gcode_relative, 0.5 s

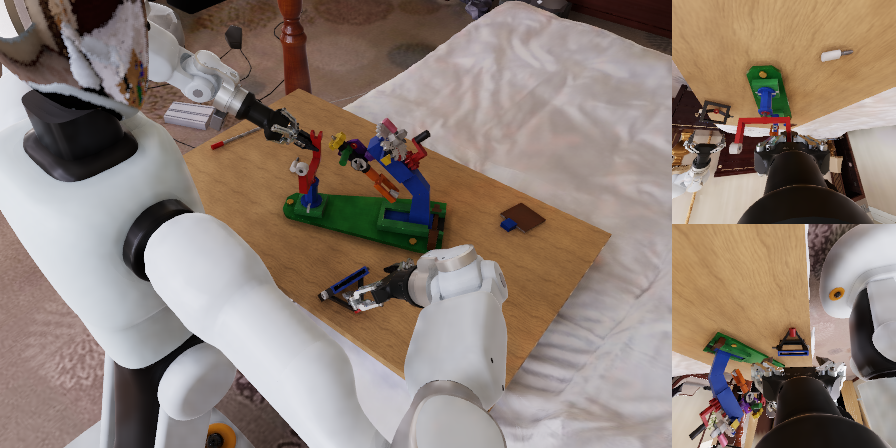R 321 -195 202, 11 74 -66, -99 15 0, 100. L 513 126 249, 45 -76 -47, 86 50 1, 11. Camera -198 -616 1003, 52 49 -70, 69 -72 0

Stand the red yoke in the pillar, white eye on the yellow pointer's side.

T1 G91 G1 X0.0 Y0.0 Z0.0 A0.0 B0.0 C0.0 S101.0
T2 G91 G1 X-0.4 Y0.5 Z-13.5 A0.0 B0.0 C0.0 S0.0
